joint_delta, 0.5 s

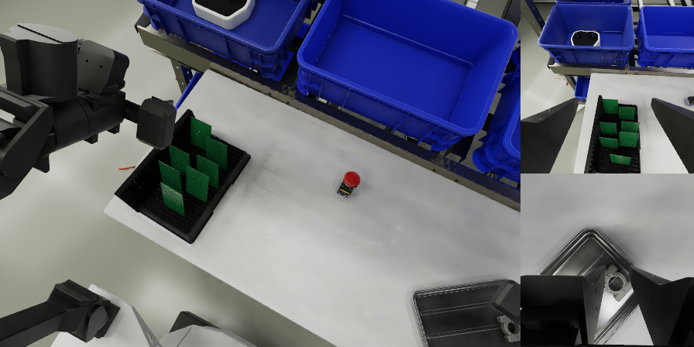R joints -29 108 72 -33 0 -16, 364 -496 62, 30 -17 -94, -25 -96 10, 28. L joints 0 72 81 -49 0 1, 354 295 330, 78 1 -63, 0 -100 -1, 86. Camera 142 -1 770, 35 15 -92, 42 -91 1

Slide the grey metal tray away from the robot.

R489580653349461294501
